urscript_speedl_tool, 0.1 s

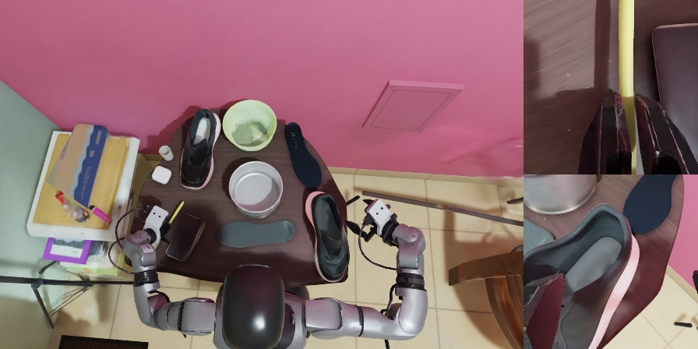R 272 963 219, -58 60 55, 70 1 72, 79. L -311 1105 211, 29 82 50, 89 -3 -46, 8. Camera 1140, 0 94 33, 100 0 0

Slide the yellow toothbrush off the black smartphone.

speedl(in_tool([0.000, 0.000, 0.000, 0.00, 0.00, 0.00]), a=5) # right
rq_move(2) # right
speedl(in_tool([-0.007, -0.029, 0.014, 0.03, 0.00, -0.07]), a=5) # left
rq_move(255) # left
